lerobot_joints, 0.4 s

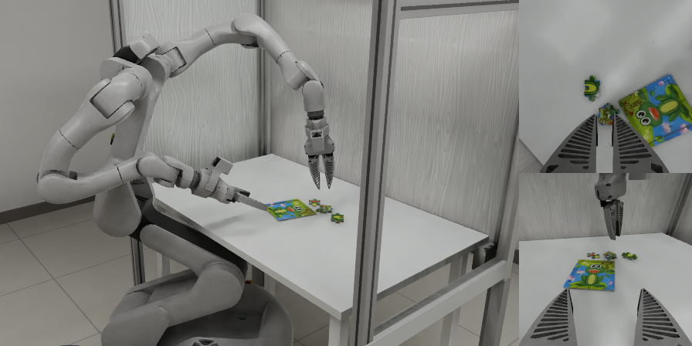R joints -118 -17 -22 -154 -11 -41 10, 350 18 83, 73 49 -47, 56 -83 0, 118. L joints -49 21 138 -90 -63 37 -38, 577 126 109, 15 -3 -99, -99 1 -15, 27. Camera 548 -1704 814, -10 93 -34, 99 11 0
{"right_j1.pos": -118.2, "right_j2.pos": -17.2, "right_j3.pos": -21.8, "right_j4.pos": -153.7, "right_j5.pos": -10.5, "right_j6.pos": -41.0, "right_j7.pos": 10.4, "right_grip.pos": 98, "left_j1.pos": -48.9, "left_j2.pos": 21.3, "left_j3.pos": 137.6, "left_j4.pos": -90.2, "left_j5.pos": -62.7, "left_j6.pos": 37.2, "left_j7.pos": -38.4, "left_grip.pos": 22}

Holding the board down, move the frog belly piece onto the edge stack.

{"right_j1.pos": -118.2, "right_j2.pos": -17.2, "right_j3.pos": -21.8, "right_j4.pos": -153.6, "right_j5.pos": -10.5, "right_j6.pos": -40.9, "right_j7.pos": 10.4, "right_grip.pos": 100, "left_j1.pos": -49.2, "left_j2.pos": 21.4, "left_j3.pos": 137.6, "left_j4.pos": -90.5, "left_j5.pos": -62.8, "left_j6.pos": 37.6, "left_j7.pos": -38.3, "left_grip.pos": 23}
